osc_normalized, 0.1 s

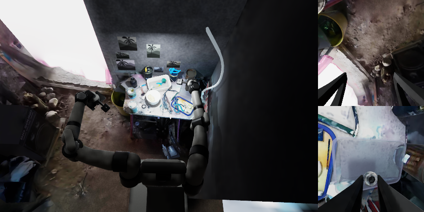R 685 -204 106, 35 6 -93, 92 -20 34, 22. L 439 441 229, 11 18 -98, -82 57 1, 70. Camera -102 31 1292, 46 -1 -89, 3 -100 2

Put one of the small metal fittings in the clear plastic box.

[0.021, -0.022, -0.052, -0.057, -0.058, -0.029, 0.82, 0.000, 0.000, 0.000, 0.000, 0.000, 0.000, -0.55]
